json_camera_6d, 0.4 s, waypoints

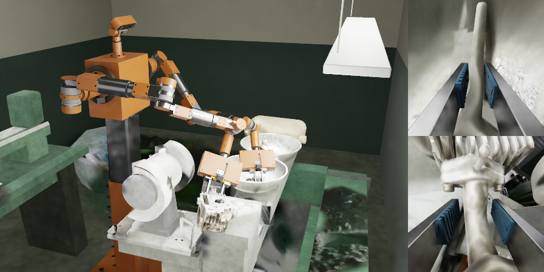R 32 228 1565, -26 88 -41, -94 -32 -10, 42. L 247 215 1877, 3 88 -47, -100 3 -1, 19. Camera 880, 0 -94 -34
{"right": {"position": [0.032, 0.228, 1.565], "rotation": [0.220, -0.355, -0.908, -0.940, -0.325, -0.101], "gripper": 0.042}, "left": {"position": [0.247, 0.215, 1.877], "rotation": [-0.007, -0.466, -0.885, -0.999, 0.031, -0.009], "gripper": 0.019}}

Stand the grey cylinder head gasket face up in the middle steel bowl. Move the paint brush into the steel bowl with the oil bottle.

{"right": {"position": [0.052, 0.169, 1.564], "rotation": [0.240, -0.351, -0.905, -0.940, -0.316, -0.126], "gripper": 0.000}, "left": {"position": [0.259, 0.084, 1.864], "rotation": [0.014, -0.450, -0.893, -0.999, 0.028, -0.029], "gripper": 0.000}}
